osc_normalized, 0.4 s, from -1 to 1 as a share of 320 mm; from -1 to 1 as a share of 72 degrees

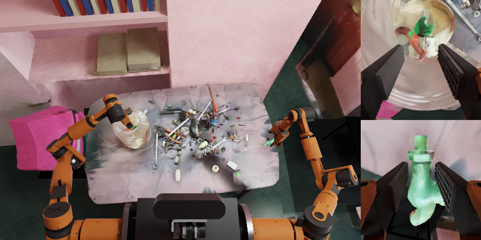R 491 -495 79, -1 -1 -100, 95 31 -1, 33. L 520 285 269, 14 -1 -99, -74 -66 -11, 42. Camera -29 22 1453, 43 0 -90, 0 -100 0

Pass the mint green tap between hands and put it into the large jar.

[-0.006, 0.001, 0.212, 0.000, 0.000, 0.000, 1.00, -0.026, -0.008, 0.212, 0.003, 0.006, -0.007, -1.00]
